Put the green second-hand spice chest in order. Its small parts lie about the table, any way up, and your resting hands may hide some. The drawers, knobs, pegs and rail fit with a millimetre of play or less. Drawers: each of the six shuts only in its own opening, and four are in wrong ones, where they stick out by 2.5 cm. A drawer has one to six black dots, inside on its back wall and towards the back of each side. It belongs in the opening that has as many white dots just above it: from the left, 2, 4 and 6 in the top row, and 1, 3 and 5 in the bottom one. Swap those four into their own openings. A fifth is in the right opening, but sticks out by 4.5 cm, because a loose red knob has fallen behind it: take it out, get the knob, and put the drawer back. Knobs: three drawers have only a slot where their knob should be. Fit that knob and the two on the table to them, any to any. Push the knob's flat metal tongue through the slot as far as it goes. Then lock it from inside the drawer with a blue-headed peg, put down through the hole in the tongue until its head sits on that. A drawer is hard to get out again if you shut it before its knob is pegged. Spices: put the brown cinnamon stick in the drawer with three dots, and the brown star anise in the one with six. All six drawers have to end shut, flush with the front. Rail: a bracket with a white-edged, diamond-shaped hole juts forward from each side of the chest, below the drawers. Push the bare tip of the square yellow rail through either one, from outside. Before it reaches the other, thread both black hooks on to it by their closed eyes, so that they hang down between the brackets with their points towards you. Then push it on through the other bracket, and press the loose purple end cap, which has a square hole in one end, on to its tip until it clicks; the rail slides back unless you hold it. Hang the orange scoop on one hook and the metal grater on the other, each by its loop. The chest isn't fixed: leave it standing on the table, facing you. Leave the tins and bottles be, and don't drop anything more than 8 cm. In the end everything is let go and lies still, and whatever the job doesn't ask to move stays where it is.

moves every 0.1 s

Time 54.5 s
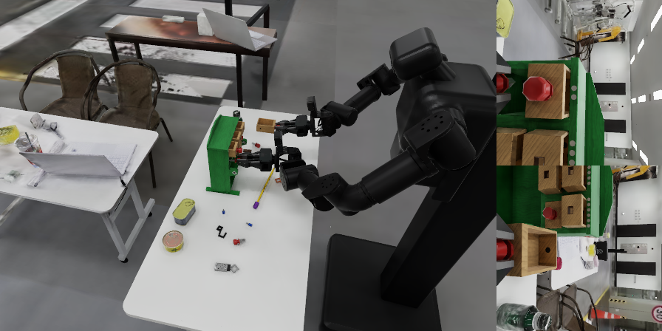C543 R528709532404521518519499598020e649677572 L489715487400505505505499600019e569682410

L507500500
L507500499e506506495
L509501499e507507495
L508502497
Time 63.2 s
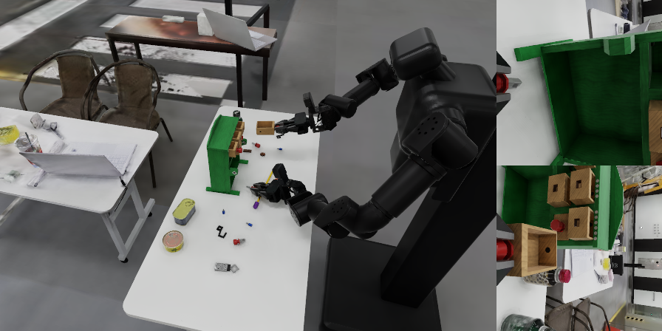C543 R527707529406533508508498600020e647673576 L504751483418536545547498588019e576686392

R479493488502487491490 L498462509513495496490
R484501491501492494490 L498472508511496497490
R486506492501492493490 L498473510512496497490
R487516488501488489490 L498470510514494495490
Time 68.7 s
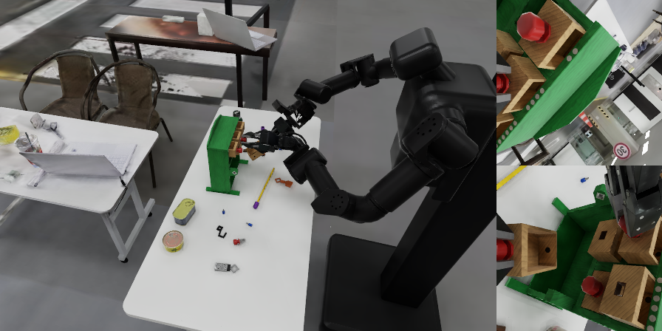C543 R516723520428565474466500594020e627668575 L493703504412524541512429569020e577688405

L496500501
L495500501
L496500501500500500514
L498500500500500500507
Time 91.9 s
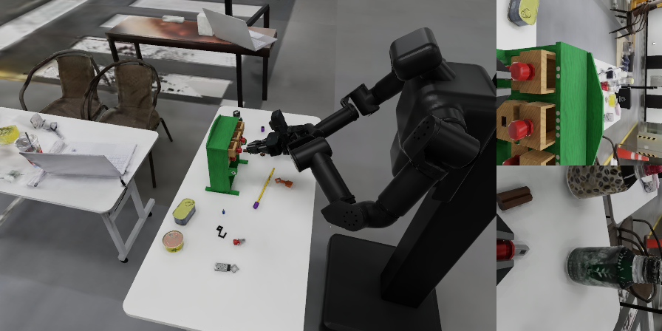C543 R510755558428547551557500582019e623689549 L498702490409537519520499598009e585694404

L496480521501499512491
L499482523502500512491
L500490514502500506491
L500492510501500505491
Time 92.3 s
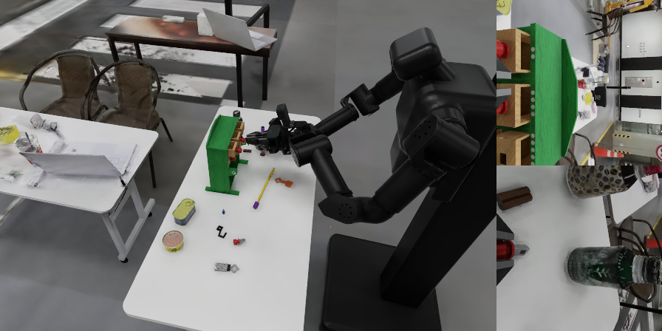C543 R510755558428547551557500582019e623689549 L497696497405524519519499598009e583692408

L498489510501500506491e489493503
L499491512501500506491e487492503
L498491509500500505491
L499493507500500504492
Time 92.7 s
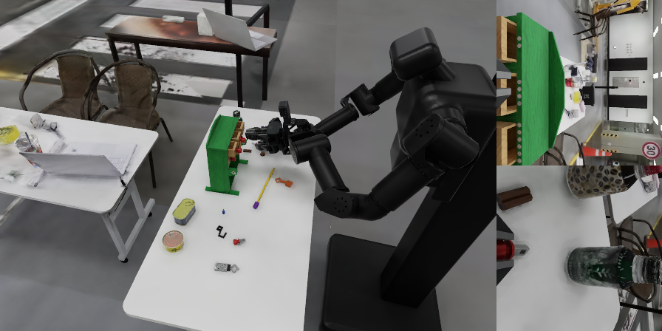C543 R510755558428547551557500582019e623689549 L497693500404518519519500598009e580691409

L499493506501500504491
L500494506501500503491
L500494506501500503491e490493502
L499493506501500504491e488492501
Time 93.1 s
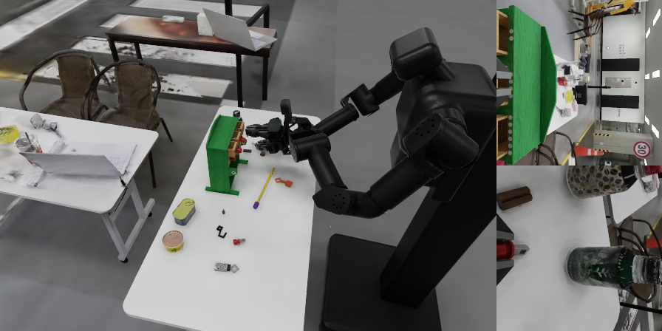C543 R510755558428547551557500582019e623689549 L497691503403513519519499598009e578689410

L498496503
L500498501
hold
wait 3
L490499502
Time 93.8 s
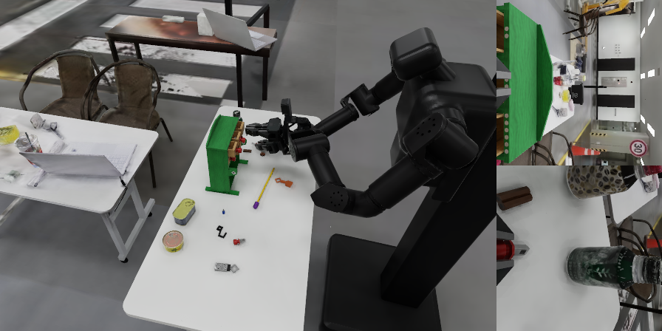C543 R510755558428547551557500582019e623689549 L496690504403512519519500598009e577688411

L481499504
L477498504
L479498503
L485499502
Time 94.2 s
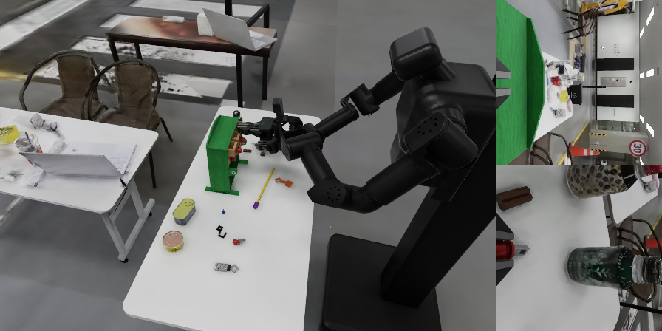C543 R510755558428547551557500582019e623689549 L488690505402511519519500598009e574686414

L489502502e490491503
L491505503e490491503
L494503501
L498505500
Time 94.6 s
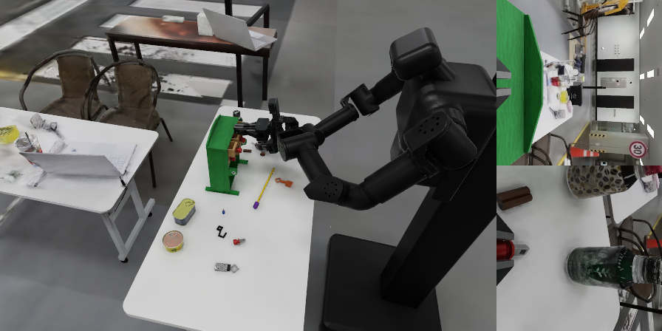C543 R510755558428547551557500582020e623689549 L485691505402511519519500598009e572684415

L500506501
L500508501
L501509501e496496500
L501507501e494495499
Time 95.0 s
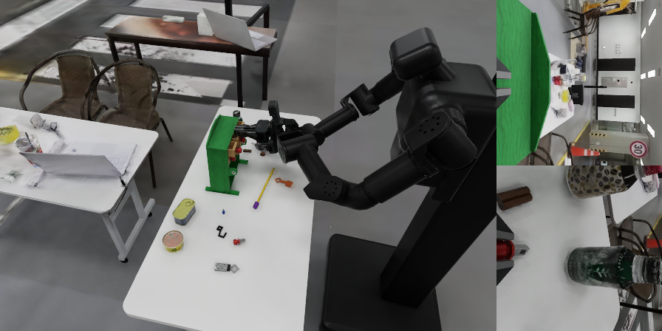C543 R510755558428547551557500582020e623689549 L486694506403511519519499598009e571683415

L499503500
L501501500
L503502499
L503501499
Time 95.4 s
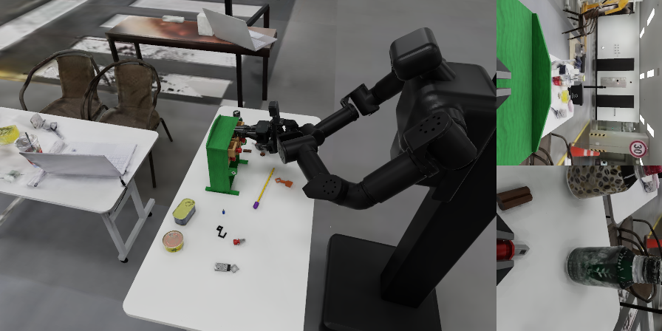C543 R510755558428547551557500582020e623689549 L486694506402511519519500598009e571683414

L502501500
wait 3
L500503500
L500504500
L500505500
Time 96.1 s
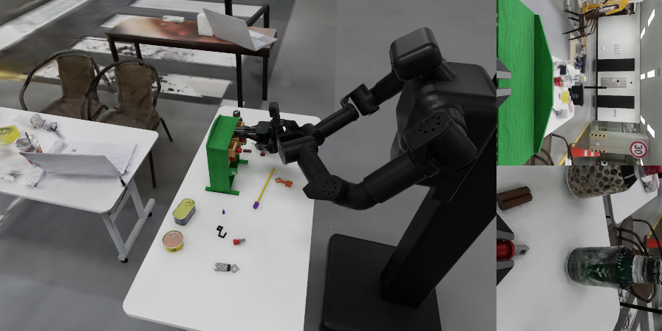C543 R510755558428547551557500582020e623689549 L486695505402511519519500598009e571683414

L501504501
L501503501
L500502501e497497500
L500501501e496497500
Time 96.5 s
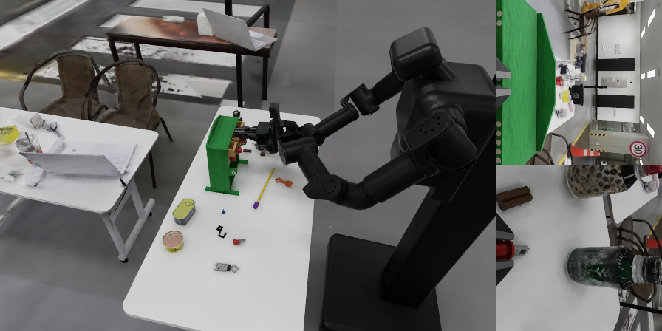C543 R510755558428547551557500582020e623689549 L486696506402511519519499598009e571683414

hold
hold
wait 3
L500500499500499500514
L500500499500499500510
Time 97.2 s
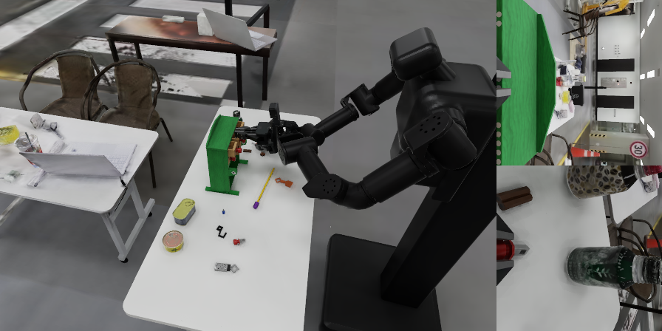C543 R510755558428547551557500582020e623689549 L486696505402511519519500598010e570682414

L500500500501500500508
hold
hold
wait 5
R500489500 L513494498
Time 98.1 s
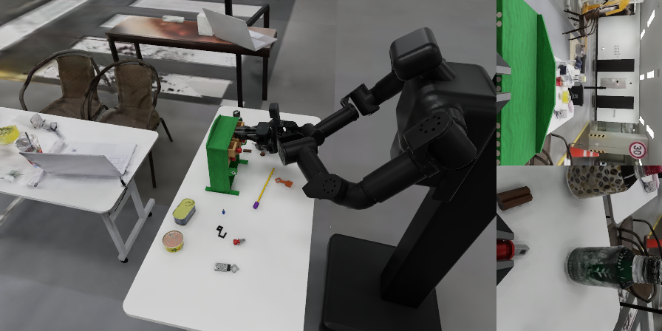C543 R510755558428547551557499582020e623689550 L487695505402511518518499598018e571683413

R500478500 L525488495
R498471495504498499490 L526489485
R497472490508496497490 L520492474
R496472486509494497490 L517495467
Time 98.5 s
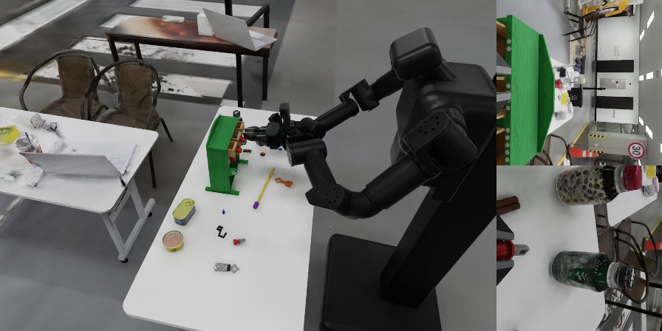C543 R510745555428546552555492583020e624686555 L496692498402511519518499598018e571684404

R495473485509494497490 L514497467
R495474484510494497490 L511499466
R495474481510494497490 L510500464
R497484488506496498490 L506499477
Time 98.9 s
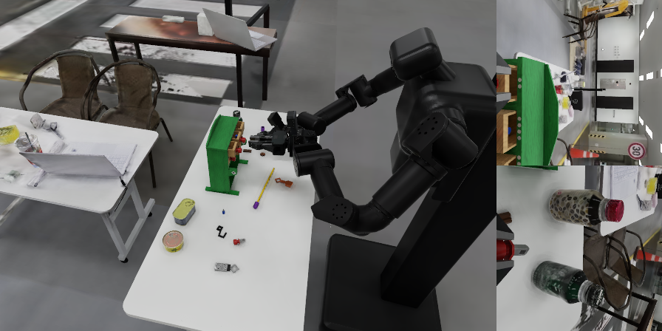C543 R508736549426543552547478585020e622683558 L500691485402511519519499598018e574683390

R496484488505496498490 L505500477e511502479
R497481486508496497490 L506499470e514501472
R495475480509495497490e491496499 L507501462
R496483487506496499490 L505500477
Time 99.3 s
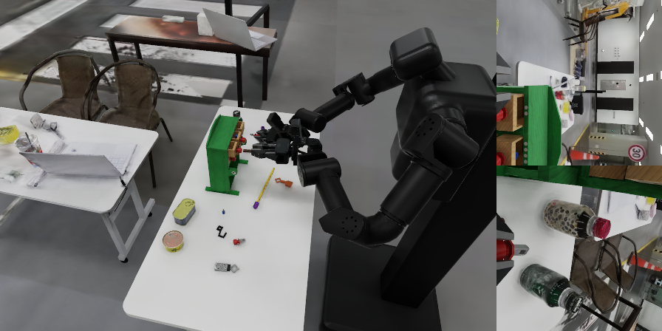C543 R508730544425541552541467585020e619681559 L502692473402511518519499598018e578683379

R496484486505496499490 L505500478
R497482484508496497490 L506500471
R495476479509495497490 L505501462
R495483484505496498490 L504500477
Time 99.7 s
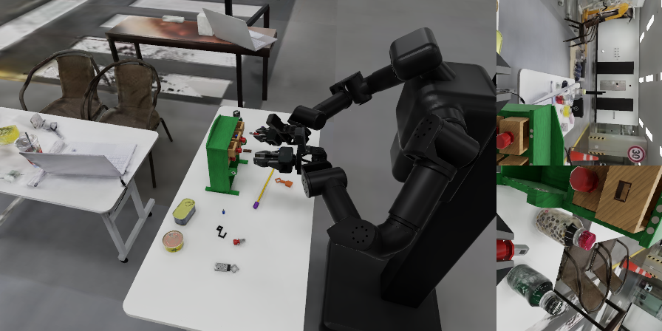C543 R507723538424539552535457583020e616680558 L504692462402511519519499598018e582679368

R495484485505496498490 L504500477
R497482483508496497490 L505500471
R495476477509494497490e488499491 L505502462e518486469
R495483484505496498490e494502492 L504501477e513493482
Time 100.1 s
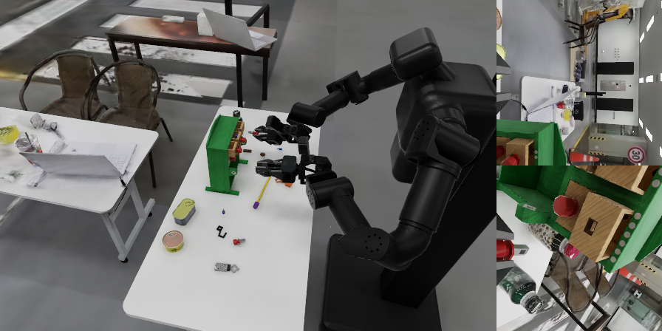C543 R506717532423537552528447580020e612678556 L506692451402511519519499598018e586675360

R496483484505496498490 L502500492
R498482482508495497490 L500498500
R495477478508495498490
R496485486505497499490
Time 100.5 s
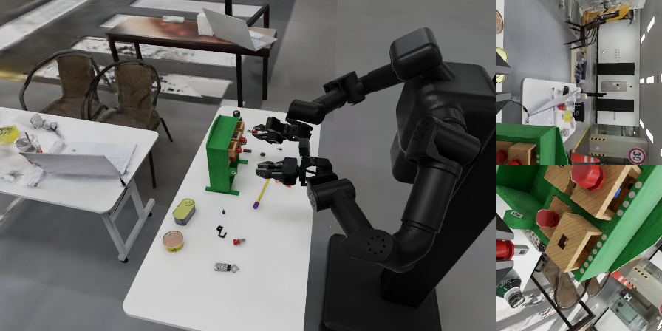C543 R505710526422535551522438576020e608678554 L507692450402511519519499598018e587675358

R497489489504497499490e496504489
R498490490505497498490e497506488
R499491487503498498490
R499492490502498499490
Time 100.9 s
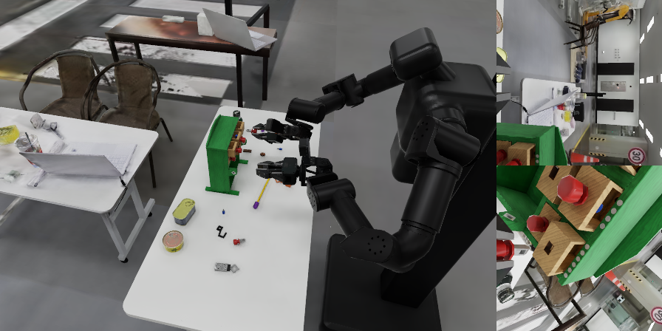C543 R504707523421534551517433572020e606679550 L507692450402511519519499598018e587675358

R498492492502498499490
R498492493503499499490
R498492493502499500490e499506489
R498493494502498499490e501508489
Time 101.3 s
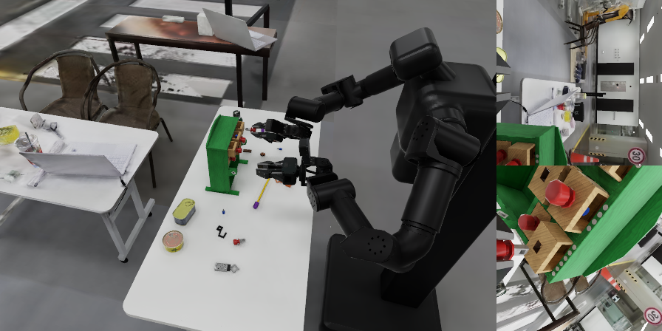C543 R503704521420533551515430569020e604679548 L507692450402511519519499598018e587675358

R500497493
R500498494
R500499497
hold
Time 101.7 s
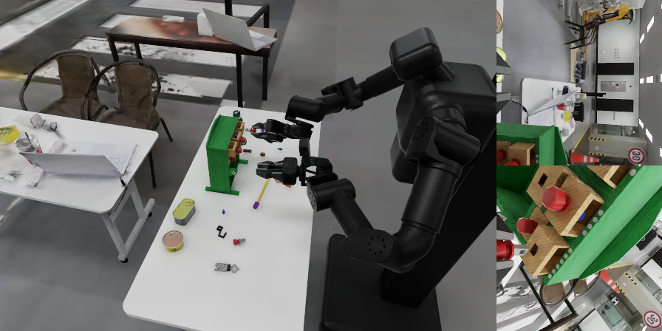C543 R503703519420534550514430570020e604680546 L507692450402511519519499598018e587675358

hold
R499500501
R498501502501499500490
R495501502
R493500503
R494499502e499502495
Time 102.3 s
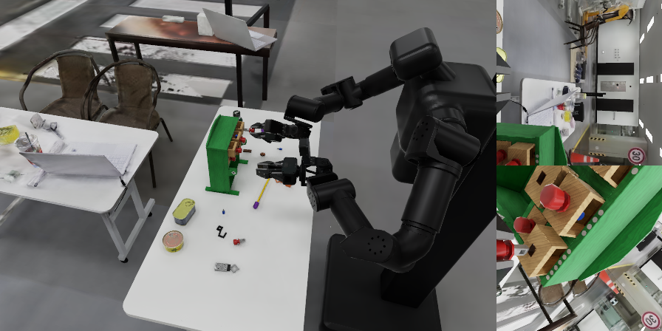C543 R502703520420533550513429569020e604679546 L507692450402511519519499598018e587675358

R497499500e500503495
hold
hold
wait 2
R498500500500500500509
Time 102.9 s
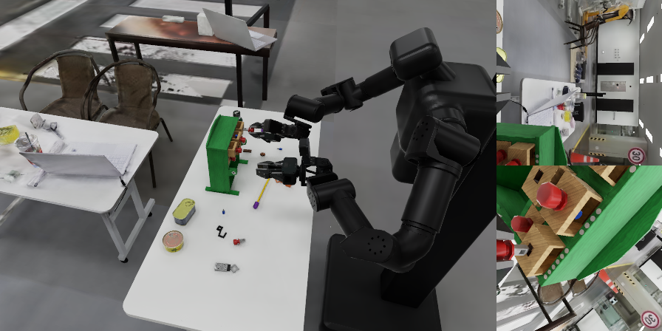C543 R501703520420533550513429569020e604680545 L507692450402511519519499598018e587675358

R497500500
R496500501
R496499501
R494499502
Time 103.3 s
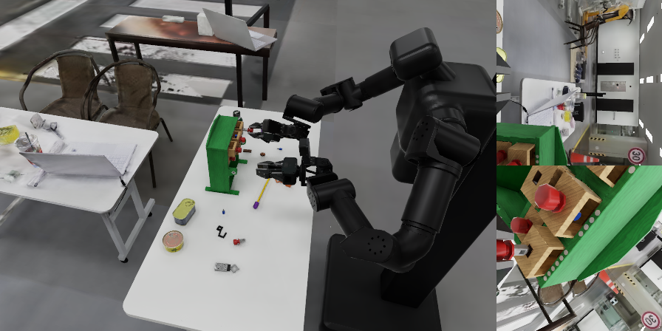C543 R500704520420533550513429569020e603679545 L507692450402511519519499598018e587675358

R492499502
R494499501
R497499500
R498499500
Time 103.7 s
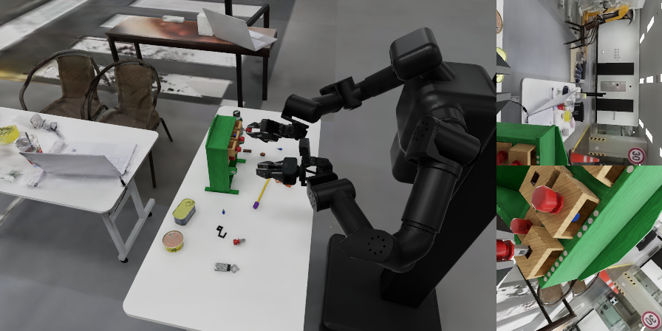C543 R499704521420533550513429569020e603679545 L507692450402511519519499598018e587675358

R499499500
R499499500
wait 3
R503499499500500500490
R506499499
R508500499
R507502503500497501490
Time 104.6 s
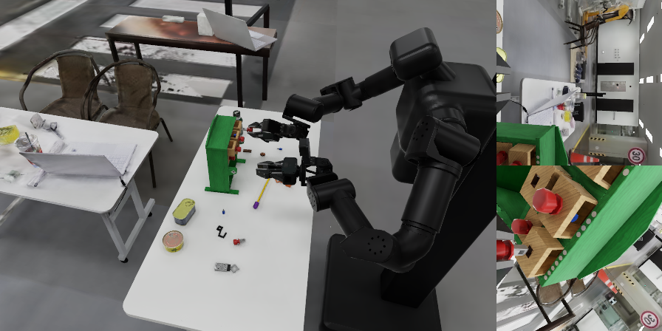C543 R500703520419533548513429570019e603679546 L507692450402511519519499598018e587675358

R505502506500493502490
R505502508501492502490
R504501506502496501490
R502500503
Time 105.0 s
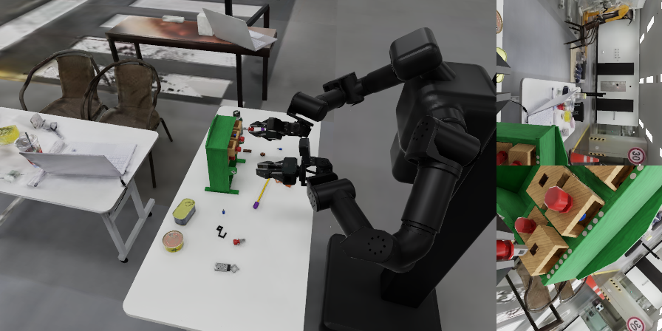C543 R501704522415531542509429570019e606678552 L507692450402511519519499598018e587675358

hold
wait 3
R499500499500501499490
R498500498500503498490
R495499499
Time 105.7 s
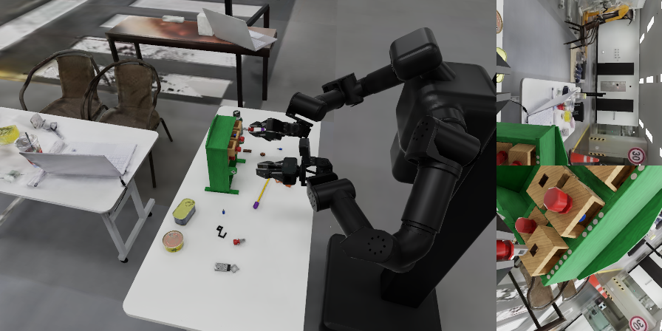C543 R501704521416531544509428569019e606678551 L507692450402511519519499598018e587675358

R492499500
R494500502
R497500501
hold
